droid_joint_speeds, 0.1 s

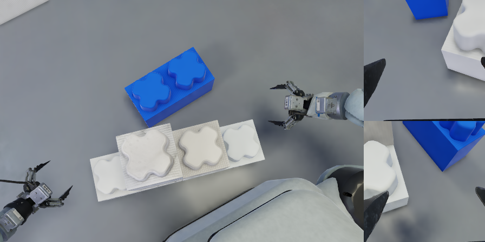R joints -140 35 70 121 17 0 -34, 254 -326 288, 49 45 -74, 82 -53 23, 101. L joints 82 -36 -44 -87 -9 -18 69, 391 352 275, 35 -67 -65, -93 -19 -30, 101. Camera 161 50 1336, 17 -10 -98, -49 -87 0

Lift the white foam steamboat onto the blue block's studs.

[-0.16, 0.06, -0.06, -0.05, -0.35, 0.29, 0.01, 0.00, -0.17, 0.10, 0.27, 0.07, 0.21, -0.23, 0.13, 0.00]
